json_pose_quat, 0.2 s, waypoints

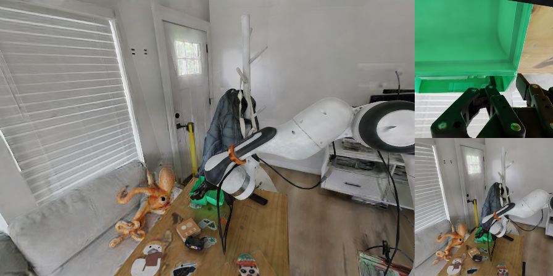R 732 -30 53, 70 12 -70, -17 99 0, 36. Camera 323 489 578, 49 -79 -36, -86 -51 -6
{"arm": {"position": [0.732, -0.030, 0.053], "rotation": [0.383, -0.080, 0.920, 0.032], "gripper": 0.036}}

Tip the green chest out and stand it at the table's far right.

{"arm": {"position": [0.724, -0.032, 0.090], "rotation": [0.381, -0.079, 0.921, 0.032]}}
